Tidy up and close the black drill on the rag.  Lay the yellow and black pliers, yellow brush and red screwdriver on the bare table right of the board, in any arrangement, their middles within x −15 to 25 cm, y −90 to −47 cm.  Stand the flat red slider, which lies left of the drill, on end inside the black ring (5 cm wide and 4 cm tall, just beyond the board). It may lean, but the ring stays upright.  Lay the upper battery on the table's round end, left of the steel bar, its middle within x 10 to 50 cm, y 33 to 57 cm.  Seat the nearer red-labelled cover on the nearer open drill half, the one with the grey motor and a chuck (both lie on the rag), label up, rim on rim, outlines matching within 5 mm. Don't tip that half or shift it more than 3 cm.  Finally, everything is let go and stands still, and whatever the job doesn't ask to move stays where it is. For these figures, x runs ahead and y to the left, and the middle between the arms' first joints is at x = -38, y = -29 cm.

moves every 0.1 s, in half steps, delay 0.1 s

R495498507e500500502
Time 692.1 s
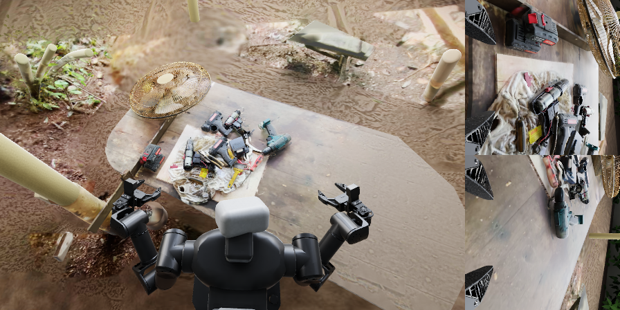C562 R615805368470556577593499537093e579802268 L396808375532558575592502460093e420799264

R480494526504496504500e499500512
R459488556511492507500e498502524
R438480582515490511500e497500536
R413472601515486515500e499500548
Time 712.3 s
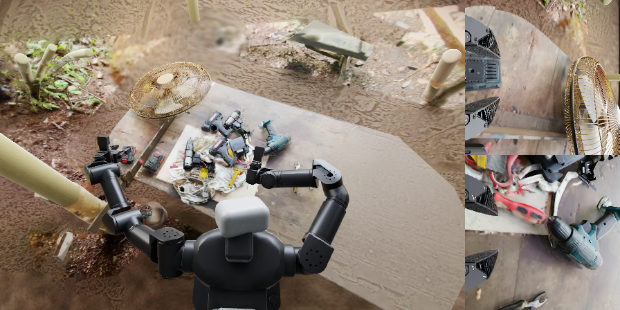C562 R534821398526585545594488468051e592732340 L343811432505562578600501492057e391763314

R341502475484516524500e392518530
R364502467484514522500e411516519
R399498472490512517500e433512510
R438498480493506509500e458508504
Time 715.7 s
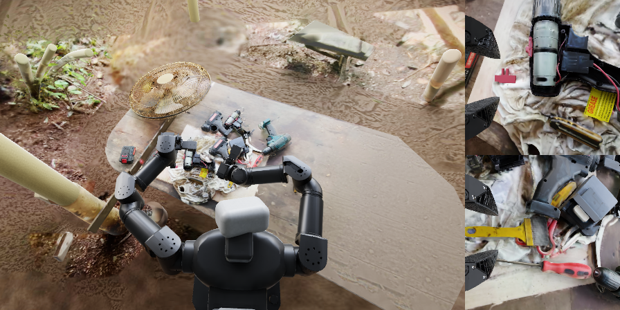C562 R499821390515594530590500456051e568736346 L416821410489599500500500400057e396746330

hold
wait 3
R500512500 L500512498500500500471
R498524500 L498524498500500500471
R500532500 L498530496498500500478
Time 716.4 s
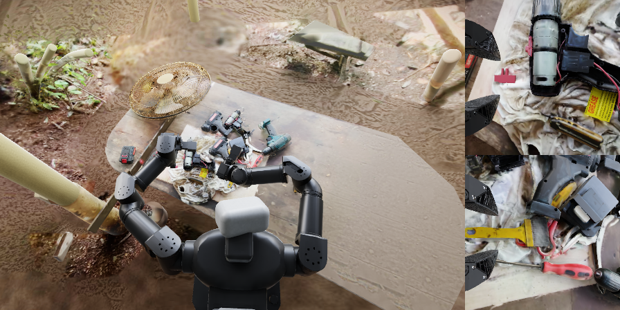C562 R499822391515594530590500456051e568737346 L415823410489599500500500400043e396747329

R500530500 L498530496498500500491
R502530500 L502530498
R502530500 L502532496
R502530498e492506499 L502532498
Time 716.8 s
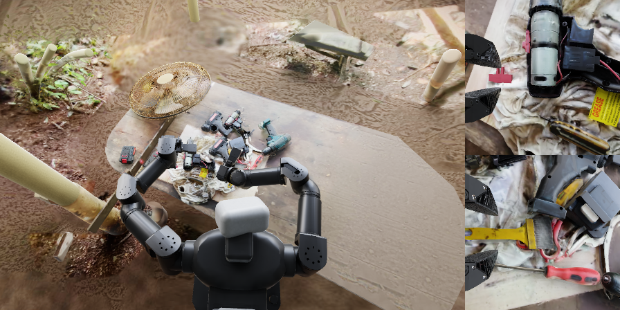C562 R498828391515594530590500456051e566740346 L415827410489599500500500400028e397748329

R502526500e492504501 L500528498
R504520500 L502522498
R504516502 L502520498
R502512500500500500467 L502514498500502500481
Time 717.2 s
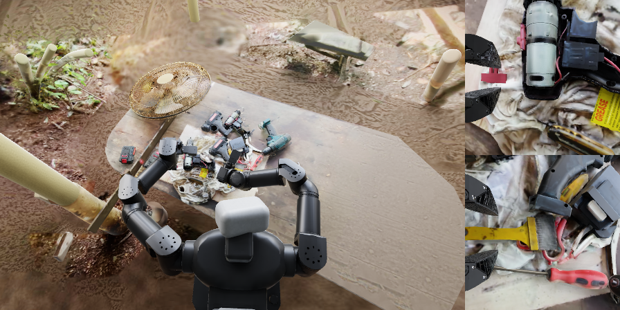C562 R499833391515594530590500456051e565741346 L415833410489599500500500400028e398750330

R502504500500500500467 L502506498500500500481
R502502500500500500476 L502502500500500500486
R502500500500500500486 L500502498500500500495
R502500500500500500486 L500502498500500500495
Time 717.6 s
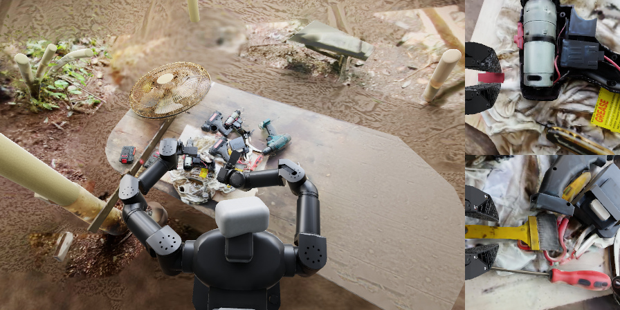C562 R499834390515594530590500456033e565742346 L415834410489599500499500400014e398751330

R502500502502500500486 L500502498498500500495
R508496495 L500490498498500500505
R513492489 L500478500
R517492488 L500474504
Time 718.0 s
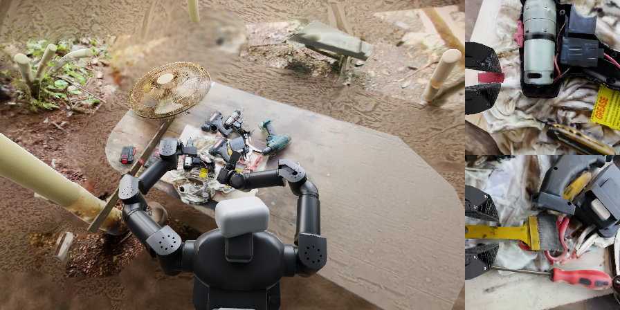C562 R499834389514594531590501456033e566741346 L415833409489599499499499400014e398750329

R518468500 L509450509505500493500
R521446508502500496490 L519428514509502489500
R526432518504498498490 L531412527513502487500
R530434517504498498490 L541414530513502487500
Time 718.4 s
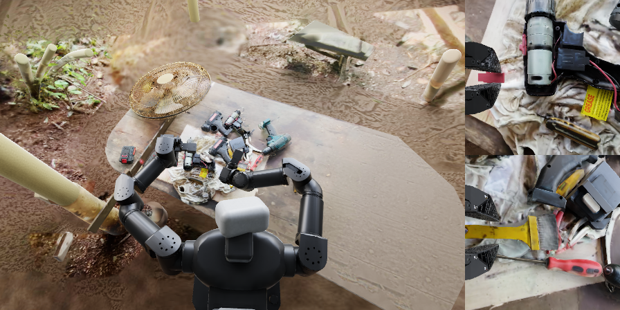C562 R502827389515594531590500456033e570738346 L418822411494600502498502400014e396747329

R540436520504500498490 L547416534511502487500
R538434520504498498490e536444495 L554416537511502487500e510466517
R527458513e520458496 L535448527507500491500e507474513
R509482509 L509480511
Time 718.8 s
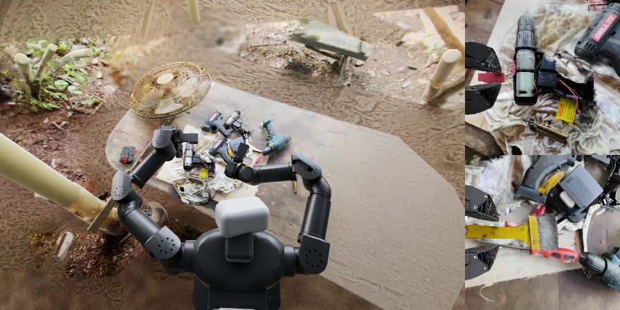C562 R509815392516593532590499457033e576730346 L427806417504600509497509400014e396742330

R504500500
hold
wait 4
R517504508502500500490e514496497
R560514520504498500490e543490490
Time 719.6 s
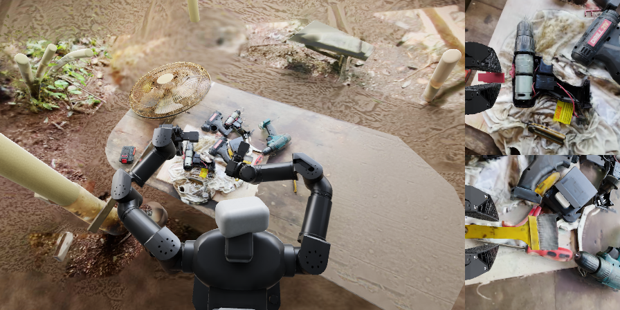C562 R510814393516593533590499457033e578727345 L428805417504599510497510401014e396741331

R616528531506500497490e578482476
R657538527e601476462
R672546508500500502490e613474447
R665546484497502506490e614476433
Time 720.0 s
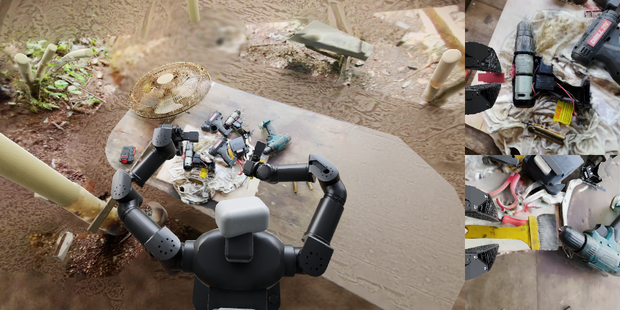C562 R529820397516592536591501458033e590725341 L428805417504599510497510401014e396741331

R643544462495504509490e598484430
R602536456495504511490e574490439
R559524466495502507490e544496460
R521508488e517500484
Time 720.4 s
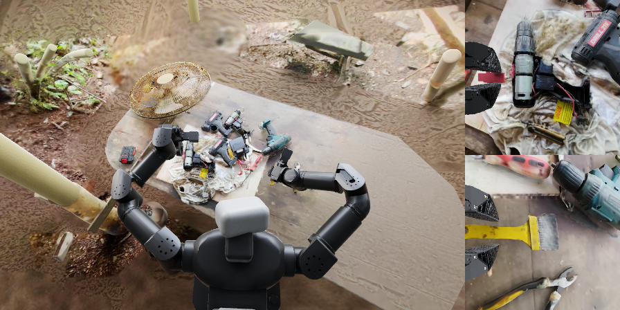C562 R559829391510594532590506457033e611721327 L428805417504599510497510401014e396741331

hold
hold
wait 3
L504502502e500500500
L513506507502502496500e502502500
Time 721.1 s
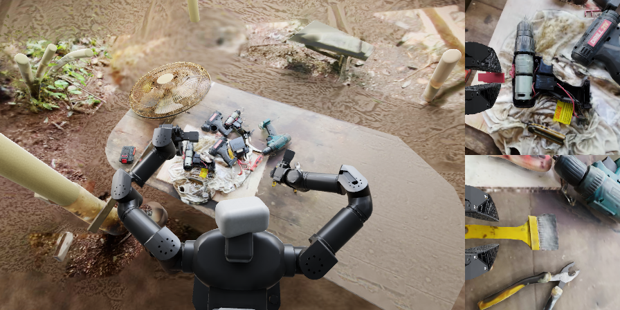C562 R560830390509594532590506457033e613721326 L428805417504599510497510401014e396741331

L527512511505504489500e502506500
L538518518509502485500e504510502
L552522521508502483500e506512503
L565522526510502479500e511514505
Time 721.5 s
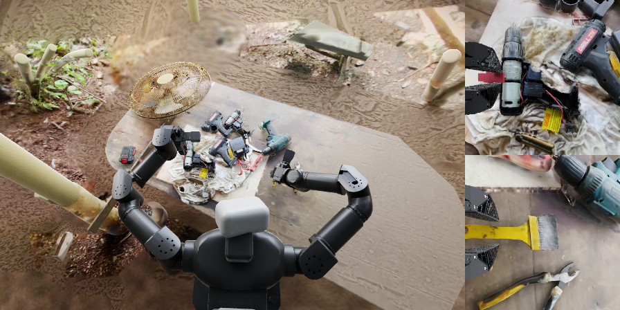C562 R560830390509594532590506457033e613721326 L434808421512598515497515401014e397742331

L575522531514502475500e511518505
L581522532515500470500e510520503
L588518536515496466500e513522505
L590512538515492464500e515524505
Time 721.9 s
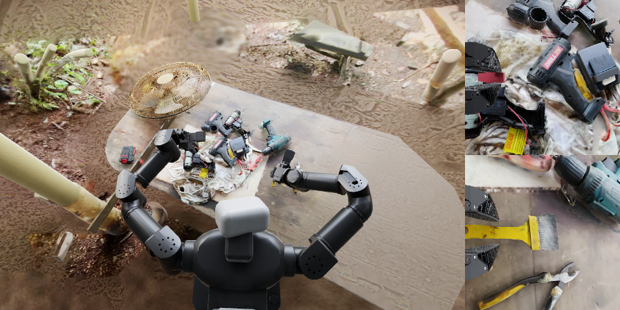C562 R560830390509594532590506457033e613721326 L451812428532591525502526404014e399745332

L590504542517488464500e515526505
L586500542516484462500e516526502
L578494543514480460500e516528502
L565492546512474461500e516528500
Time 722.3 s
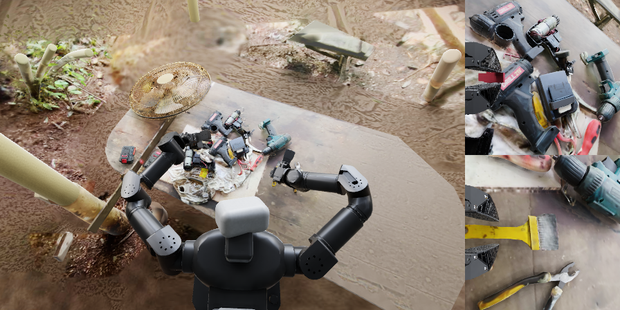C562 R560830390509594532590506457033e613721326 L469811438551575541521535409014e402750333

L555488549512470461500e516528500
L541488548510468461500e516528500
L525492546507464463500e516528498
L506498544503460468500e516528498
